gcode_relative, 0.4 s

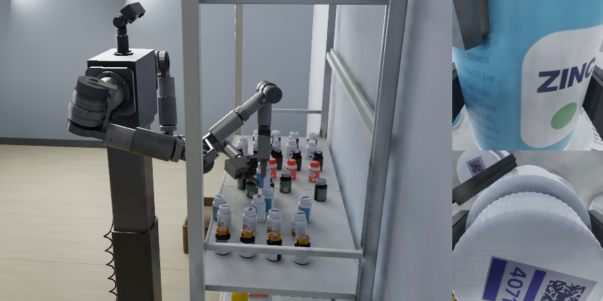R 522 -109 184, 1 1 -100, 3 -100 -1, 50. L 520 -106 143, 55 -82 -13, -83 -56 1, 51. Camera 558 -1776 867, -10 93 -34, 99 10 0

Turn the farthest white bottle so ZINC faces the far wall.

T1 G91 G1 X0.4 Y-1.9 Z-0.5 A-0.2 B0.2 C-35.3 S35.5
T2 G91 G1 X-0.3 Y-0.6 Z1.2 A-0.3 B0.3 C0.1 S46.5
